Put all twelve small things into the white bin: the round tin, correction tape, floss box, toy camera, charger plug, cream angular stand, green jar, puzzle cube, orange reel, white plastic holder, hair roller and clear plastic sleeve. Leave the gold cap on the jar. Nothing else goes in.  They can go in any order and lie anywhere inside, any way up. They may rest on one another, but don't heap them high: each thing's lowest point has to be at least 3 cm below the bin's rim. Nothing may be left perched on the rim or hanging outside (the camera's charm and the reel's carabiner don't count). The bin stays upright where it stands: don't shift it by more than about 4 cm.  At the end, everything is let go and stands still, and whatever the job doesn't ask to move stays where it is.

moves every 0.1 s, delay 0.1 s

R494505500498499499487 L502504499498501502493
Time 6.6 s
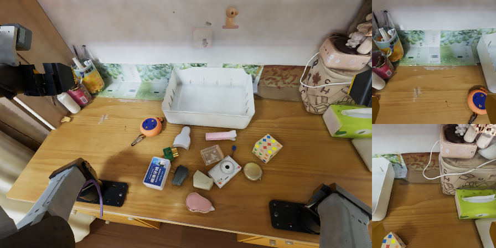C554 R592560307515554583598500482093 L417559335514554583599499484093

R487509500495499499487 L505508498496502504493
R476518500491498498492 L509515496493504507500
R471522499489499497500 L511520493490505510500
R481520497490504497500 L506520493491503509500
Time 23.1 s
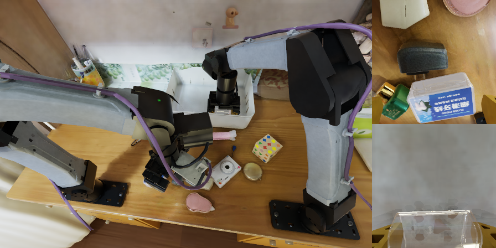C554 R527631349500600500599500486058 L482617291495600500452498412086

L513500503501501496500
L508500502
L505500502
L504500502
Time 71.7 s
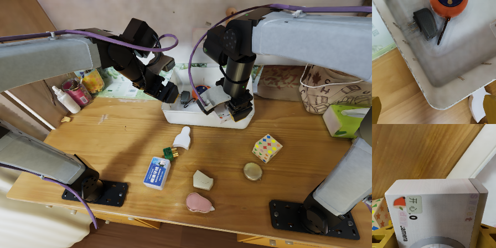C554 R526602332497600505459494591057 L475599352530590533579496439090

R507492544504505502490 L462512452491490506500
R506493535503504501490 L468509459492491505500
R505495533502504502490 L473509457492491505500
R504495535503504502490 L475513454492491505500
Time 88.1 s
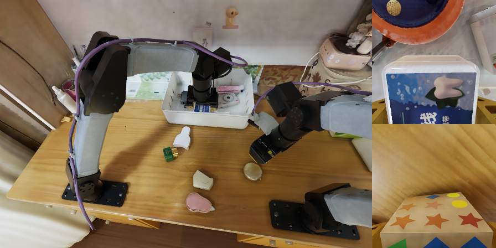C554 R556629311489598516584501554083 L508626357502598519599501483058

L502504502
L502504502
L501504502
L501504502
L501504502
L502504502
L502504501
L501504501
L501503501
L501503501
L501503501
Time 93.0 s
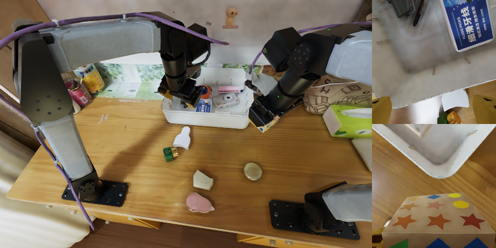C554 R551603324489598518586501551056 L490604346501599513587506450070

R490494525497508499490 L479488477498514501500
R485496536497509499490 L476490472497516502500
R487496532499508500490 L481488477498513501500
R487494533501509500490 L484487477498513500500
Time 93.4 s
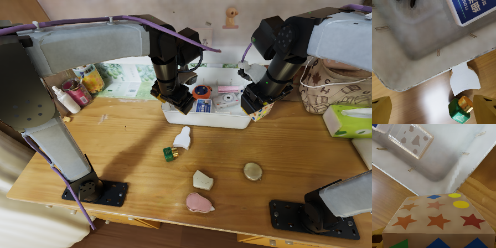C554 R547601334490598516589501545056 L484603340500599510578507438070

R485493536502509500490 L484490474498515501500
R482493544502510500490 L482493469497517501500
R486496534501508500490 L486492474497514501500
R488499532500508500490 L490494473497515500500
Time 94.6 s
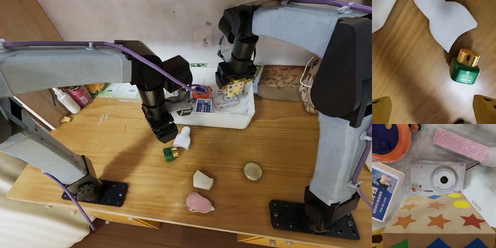C554 R534608363494598517596501528056 L475610321495600502546504411070

R492521523503505501490 L505504477499514496500
R493512522505504501490 L505500483499510495500
R494510519505503501490 L505498486500509495500
R495512515504503501490 L504497487500507496500
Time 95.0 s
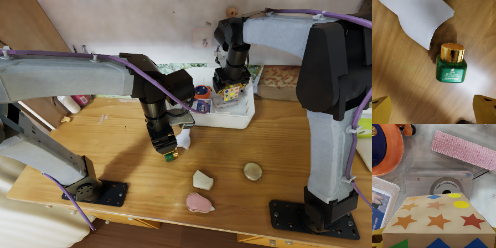C554 R533615366495599515597501525056 L475614316495600501535502406070

R496514513503502501490 L503498486500507496500
R497516510 L503497487499507496500
R499519507 L502497488499506497500
R499520506 L503496488499506497500
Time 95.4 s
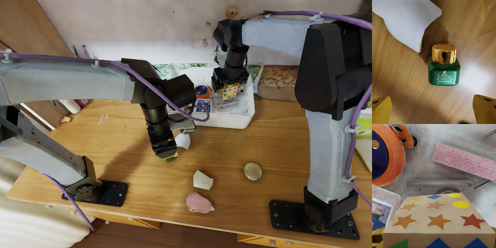C554 R532616368494598518597501525056 L476616313496600500529502404070

R499519506 L503497488499505497500
R499518506 L502498487499505497500
R499515505 L501497490499504497500
R500512505 L501495491500503497500
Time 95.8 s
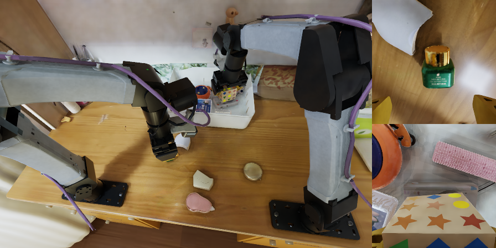C554 R532619369494598518597501525056 L477617312496600500526501403070

R500510505 L501494493500502497500
R500510505 L500493493500502497500
R500510504 L499493494
R500510504 L499493494
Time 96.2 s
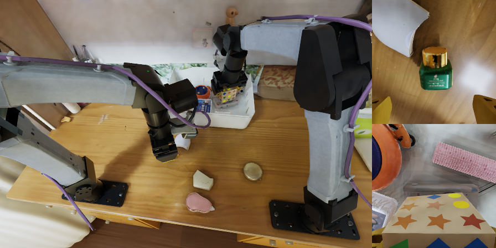C554 R532620369494598519597501525056 L477617311496600500525501403070

R500510504 L499493494
R500510504 L500493494
R500510504 L500493494
R500510504 L500493494
R500510504 L500495495
R500508503 L500495495
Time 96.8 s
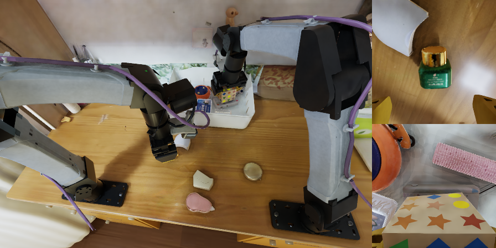C554 R531620369494598518597501524056 L477617311497600500524501403070

R500504503 L500495495
R501500502 L499495495
R501499502 L500495495
R501499502 L500495495
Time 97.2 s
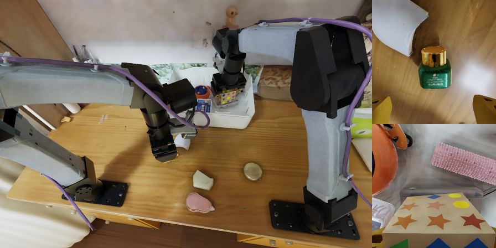C554 R531622369495598518597501524056 L477617311497600500524501403070

L500495495
L499495495
L499495495
L499496495
L499497496
L499498496
L499497496
L499497496
L499497496
R500499501500501500514 L499503497499499500496
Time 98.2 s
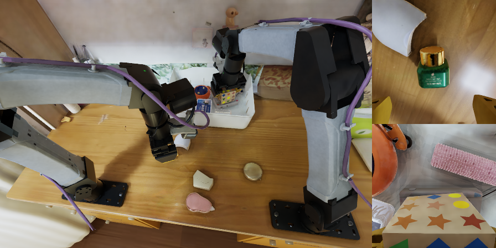C554 R532622370495598518597501523056 L477616310498600500524501403070

R500499501500501500513 L499509498
R500499501500500500512 L499519499499498500500
L501526500500497500500
R500492501 L503528501500497499500
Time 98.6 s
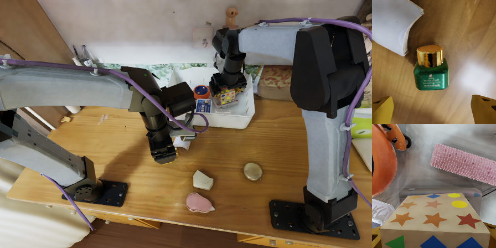C554 R532622370495598518597501523067 L476618310498600500524500403067

R500484501 L504528502
R500469499 L505525502
R501458495 L505521502
R503464491 L505515502
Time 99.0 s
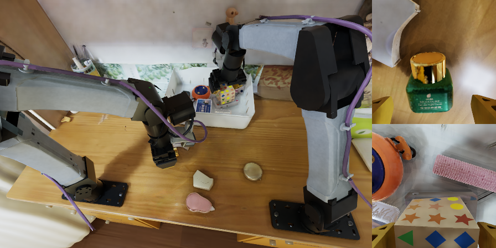C554 R531618372494598521597501523067 L476627309498600500524500403067

R507469474496496497500 L504512502
R510473460494493496500 L503510501
R511470450494491496500 L501510500
R510464444496489497500 L500509500499497501500
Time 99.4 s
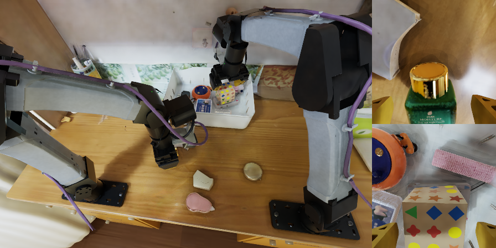C554 R532613368495598518597500524067 L477629310500600500524500403067

R509464443497487497500 L499507500499497502500
R509468442497486497500 L499506500499497502500
R507478457497489497500 L499506499499497502500
R508484457496489497500 L499506499499498502500
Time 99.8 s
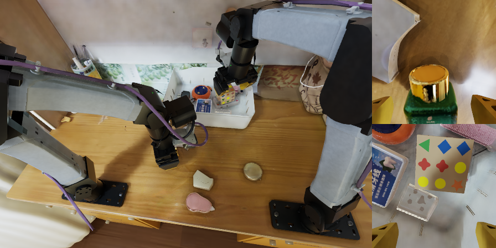C554 R533605355496599516595499532067 L477630310500600500524500403067

R510487453496488497500 L499505499499498502500
R512488444495486496500 L499505500499498502500
R509484456497489498500 L499505499499498502500
R508484457498488498500 L499505499499498502500
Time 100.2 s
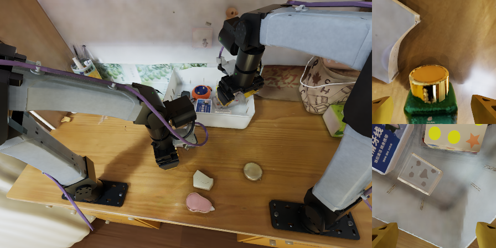C554 R535604343497599511592498540067 L477630310500600500524500403067

R510490454497488498500 L499505499
R512494444495486497500 L499505499499498502500
R509491457496489498500 L499505499499498502500
R509494458497489499500 L499504500
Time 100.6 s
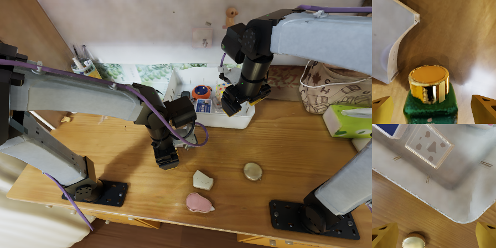C554 R537603332498600509588498548067 L477630310499600500524500403067

R510499455496489499500 L500502500
R512505446495487498500
R509507448496486499500
R508510451497487500500
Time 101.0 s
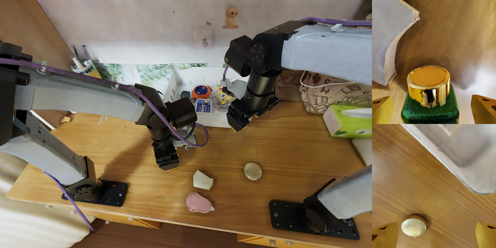C554 R539606320499600505583497556067 L477631310498600500525500403067

R508514455497488500500
R506515460498489501500
R504513466499490502500
R502511471499491503500
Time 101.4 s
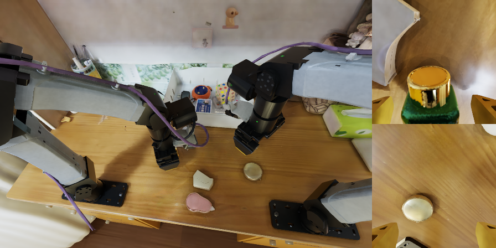C554 R542612307502600501577498563067 L477631310498600500526500403067

R501506479499493503500
R500504482499493503500
R500504484499494503500
R501504482499494503500
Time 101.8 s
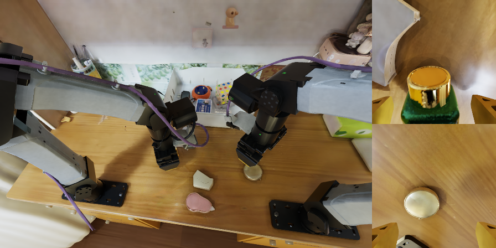C554 R543615302502600501575498566067 L477631310498600500526500403067

R501503483499494503500
R500502484499495503500
R499500487499495503500
R500500487499496503500
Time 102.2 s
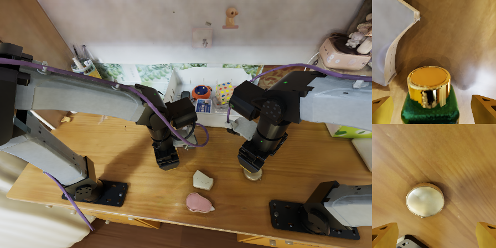C554 R543617299503600500572498569067 L477631310498600500526500403067

R500501487499496503500
R501501485498496503500
R501500487498496503500
R500498489498497503500
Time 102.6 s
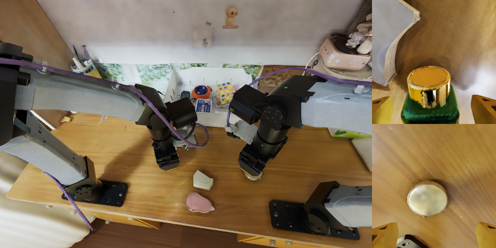C554 R543618297503600500571498570067 L477631310498600500526500403067

R499498490499497503500
R499497491499497503500
R499497491499497503500
R500497491498498503500
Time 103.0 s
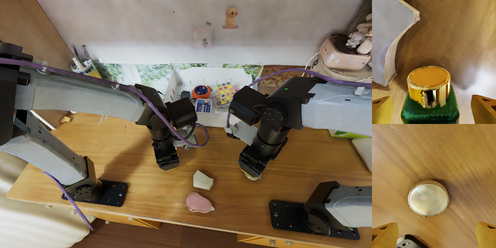C554 R543619297502600501571498571067 L477631310498600500526500403067

R500497491498498503500
R500497491498498503500
R500497491498498503500
R500497491498498503500
R501498492498498502500
R501499493
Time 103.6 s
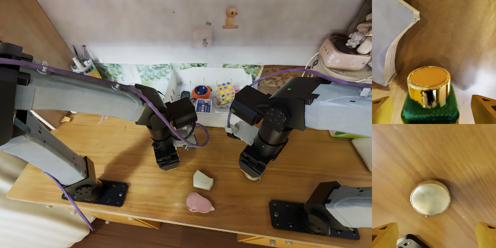C554 R543618296500600501571499571067 L477631310498600500526500403067

R502500494
R503501494
R503501495
R503501495
R502500495
R502500495
R502500495
R502500495
R503500496
R503500496
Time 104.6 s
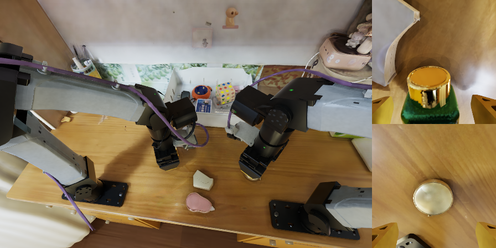C554 R542618296499600501570500571067 L477631310498600500526500403067

R503500496
R503500496
R503500496
R503506495499499499512 L501500500500500499460
R503512493499499499512 L500500500500500500460
R502521494499499499507 L500500500500500500460
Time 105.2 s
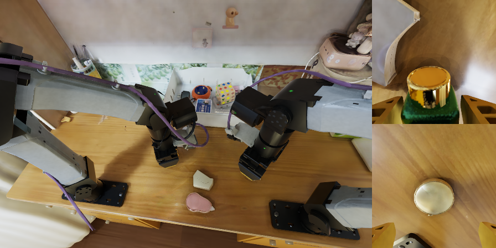C554 R543619294500600499569501572076 L477631310498600500526500403043

R498525498 L500500500500500500462
R494526504502501502500 L500500500500500500462
R492526507503501503500 L500500500500500500462
R492523509503501503500 L500493500
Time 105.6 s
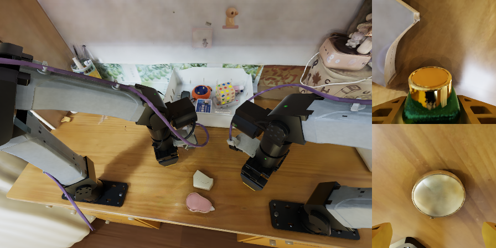C554 R545626291502600497568501573079 L477631310498600500526500403039

R492521509503501502500 L500485500
R492515509503501502500 L501471503
R492513508502502502500 L501457506
R494509507502502502500 L498461505
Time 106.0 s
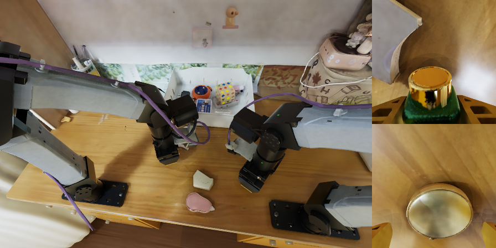C554 R545631291502600497568501573079 L478629310498600500526500403039

R495506506 L495461511500502501490
R496505505 L492463518499504502490
R496504505 L494459526499506502490
R497504504 L494469518499506502490
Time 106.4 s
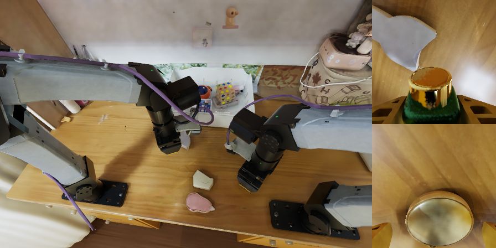C554 R544632292500600499568501573079 L481617316501600501525501403039

R497504503 L493474516498507504490
R497504503 L491476517497508506490
R497504503 L494470525497507505490
R497504503 L494475520498506504490
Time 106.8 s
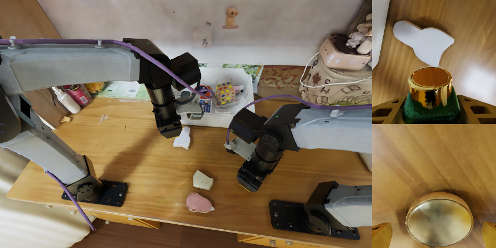C554 R544632292500600499568501573079 L483608323502600502521501402039

R497504503 L494481521497507504490
R498503503 L493486524497509505490
R499502502 L497485534497509505490
L498488539498510504490
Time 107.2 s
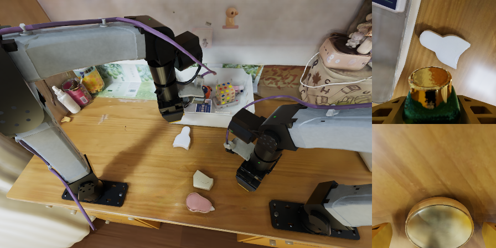C554 R543633293500600499569501573079 L485602333501600502517501401039

L499492539498511504490
L498496538497512504490
L495498524497510504490
L494505523497509504490
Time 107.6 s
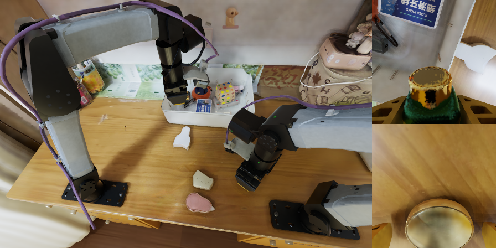C554 R543633293500600499569501573079 L489600347501600502510502401039

L494512522497509504490
L498517530498509503490
L497527529498508502490
L498532525499507502490
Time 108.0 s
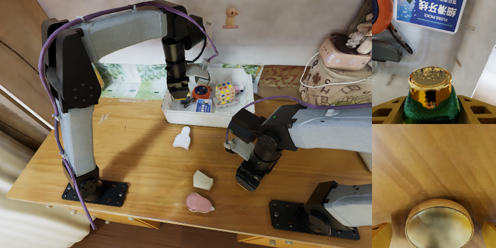C554 R543633293500600499569501572079 L490605355499600500504500400039

L500531521500506500490
L501532516501505499490
L499531512501504500490
L497530508
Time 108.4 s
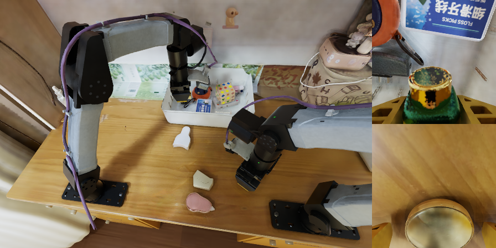C554 R543633293500600499569501572079 L491615360498600500499499400039

L497523508
L496521506
L495518505
L494518503
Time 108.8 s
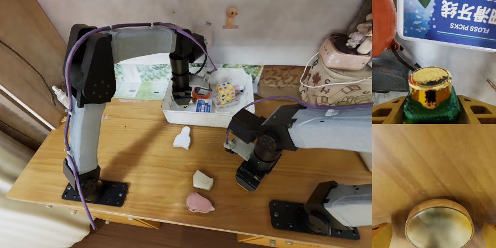C554 R543633293500600499569501572079 L491621362499600500498500400039

L493517503
L493516503
L493516503
L493516502
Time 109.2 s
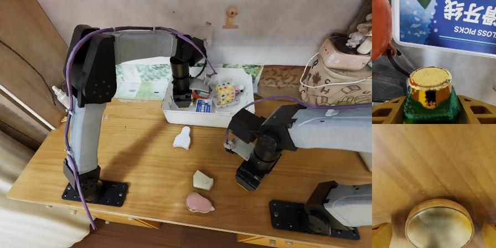C554 R543633293500600499569501572079 L492624362499600501498501400039

L493516502
L492513502
L492509502
L492507501
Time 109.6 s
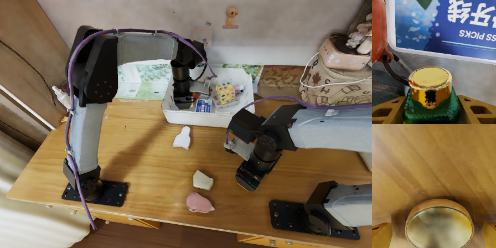C554 R543633293500600499569501572079 L492627362499600501498501400039

L492507501
L492507501
L492507500
L491506500
L491507500
L491507500
L492506500
L492506501
L492506501
L492506501
L492506501
L492506501
L492505500
L494504499
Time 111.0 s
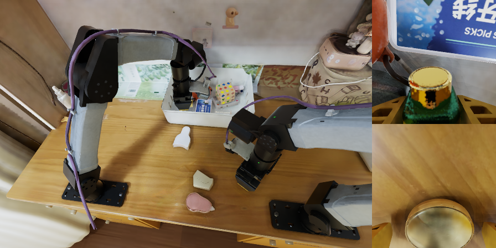C554 R543633293500600499569501572079 L491627363499600500498500400039

L496502499
L498501499
hold
hold
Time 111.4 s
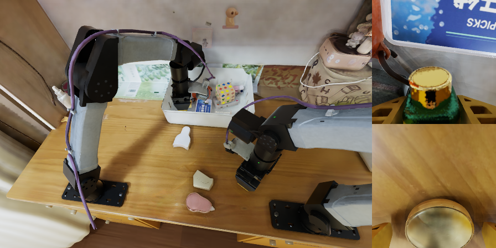C554 R543633293500600499569501572079 L490628362498600500497500400039

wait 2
R500500500500500500460 L499500500500500500514
R500500500500500500460 L500500501500500500513
R500500500500500500460 L500500501500500500512
R500500500500500500460
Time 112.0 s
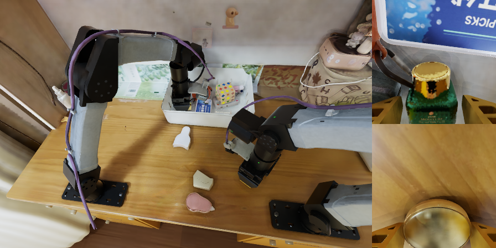C554 R543633293500600499569501572054 L490628362498600499497499400050

R500500500500500500460
R500500500500500500460
L500491501
L500483501
R500493501 L500468500
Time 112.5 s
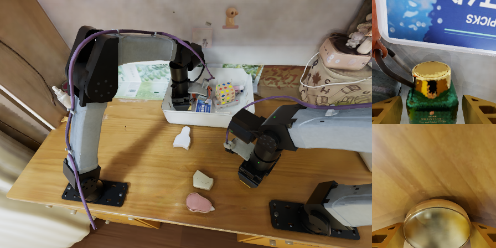C554 R543633293500600499569501572054 L490628362498600499497499400050

R499487502 L500455500
R499484502 L499455498
R496471511500504500490 L489447492499498501500
R493458521501508500490 L479439486498497502500
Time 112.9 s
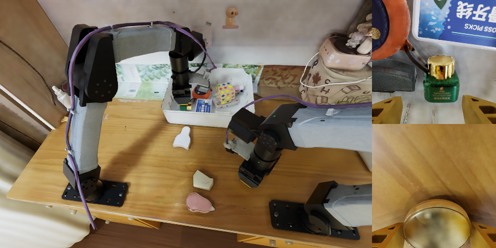C554 R543633293500600499569501572054 L492620365500600501497501400050

R491453529501512500490 L467445479498494502500
R494456529499513499490 L460450476500491500500
R498463525497514497490 L454458471501489499500
R502473515496511497490 L464471475500490500500
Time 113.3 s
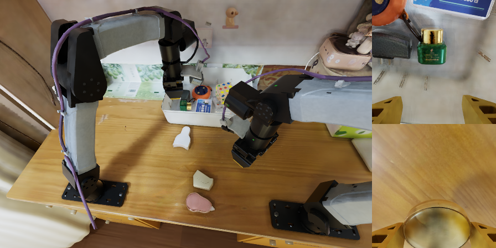C554 R539620304497600502577501564054 L483609361498600499502499400050

R501472515497511497490 L468481475500488500500
R500470518497512497490 L470486473500487500500
R496465525497514498490 L465487469501485500500
R498471521498512498490 L475483480504487498500
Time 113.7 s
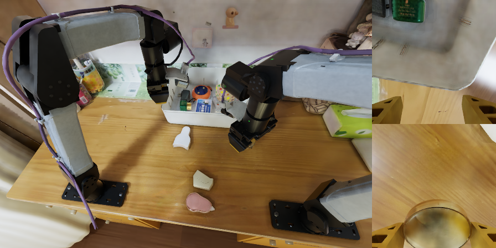C554 R537612311498600501583501555054 L471606353495600495511496401050

R499474521498513498490 L480484479506485497500
R499475522497515498490 L482490475505484497500
R496473529497517498490 L479495467504481498500
R498479521498513498490 L487492478505485497500
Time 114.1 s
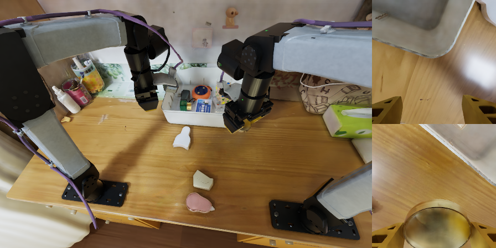C554 R534605321498600501590501544054 L463605344495600495524496403050

R497487521497514498490 L495493476506483497500
R497494524496516498490 L501497471505482497500
R495495531497518498490 L501501465504481498500
R494498535499519499490 L510500462504481498500
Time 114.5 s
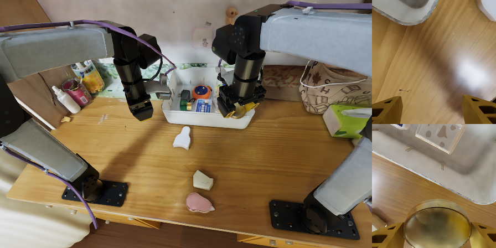C554 R532602330499600500595501530054 L459607335496600495538497408050

R495498533499519499490 L517500464505479497500
R494498534499519499490 L522501462505478497500
R497498523498514498490 L516499474505482497500
R499506518498512498490 L519499476504482496500
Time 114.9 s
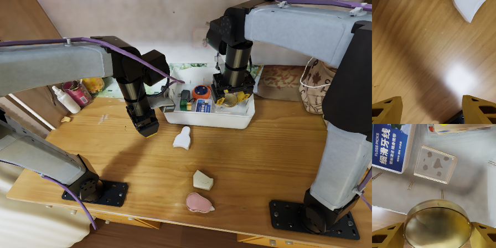C554 R528603342499600501599501513054 L463609323495600496550499414050

R500513514497511498490 L524500476504482496500
R499519519498512498490 L530502469504482496500
R499515518499510499490 L524500475503485496500
R499517514501507500490 L525501478503484497500
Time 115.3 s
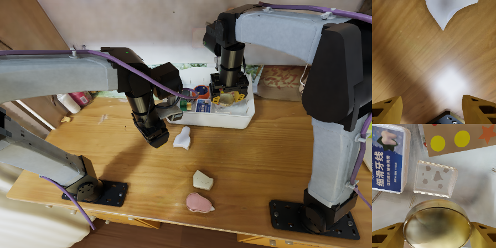C554 R528609346501600497600499503054 L470611314496600497560500420050

R499517511503504501490 L528504478502483498500
R499523509503503501490 L535506472501484498500
R501521506 L530503479502487497500
R500518507 L534498483503486495500
